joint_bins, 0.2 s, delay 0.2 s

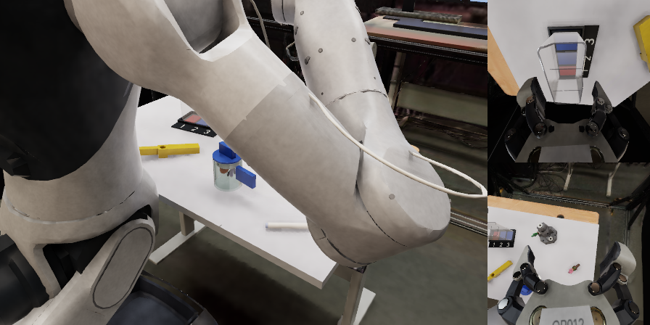R joints -76 -36 79 -136 -46 32 73, 454 -234 268, 81 14 -57, 17 -98 0, 126. L joints 8 -60 10 -74 12 -35 -70, 482 178 103, -1 0 -100, -98 -19 1, 92. Camera -253 -539 490, 67 52 -53, 61 -79 0

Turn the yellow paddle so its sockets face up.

128 128 128 128 128 128 128 255 128 141 126 97 125 171 128 165
